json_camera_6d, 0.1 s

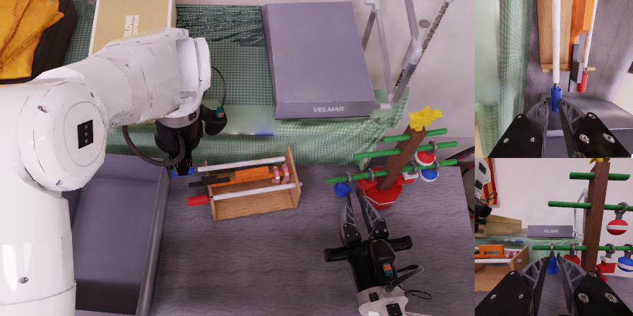R 205 80 936, -16 -88 44, 99 -15 7, 19. L -109 22 967, -5 62 78, 18 77 -61, 16. Camera 876, 0 -44 -90
{"right": {"position": [0.205, 0.080, 0.936], "rotation": [0.001, -0.444, -0.896, 0.986, -0.146, 0.074], "gripper": 0.019}, "left": {"position": [-0.109, 0.022, 0.967], "rotation": [0.982, -0.110, 0.155, 0.183, 0.774, -0.607], "gripper": 0.016}}

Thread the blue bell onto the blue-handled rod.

{"right": {"position": [0.202, 0.066, 0.942], "rotation": [0.001, -0.445, -0.895, 0.985, -0.153, 0.078], "gripper": 0.020}, "left": {"position": [-0.109, 0.010, 0.942], "rotation": [0.982, -0.110, 0.155, 0.183, 0.773, -0.607], "gripper": 0.000}}
